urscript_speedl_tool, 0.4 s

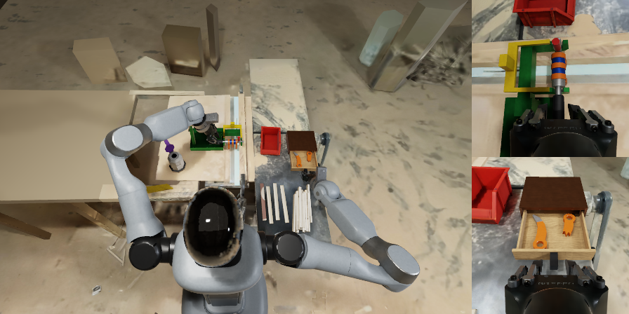R 389 1189 612, 0 72 69, 100 0 -1, 39. L -74 1112 755, 34 93 16, 2 16 -99, 36. Camera 1215, 1 86 51, 100 -2 0

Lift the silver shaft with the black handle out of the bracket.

speedl(in_tool([0.000, 0.000, 0.000, 0.00, 0.00, 0.00]), a=5) # right
rq_move(155) # right
speedl(in_tool([-0.001, 0.001, 0.058, 0.00, 0.00, 0.00]), a=5) # left
rq_move(255) # left
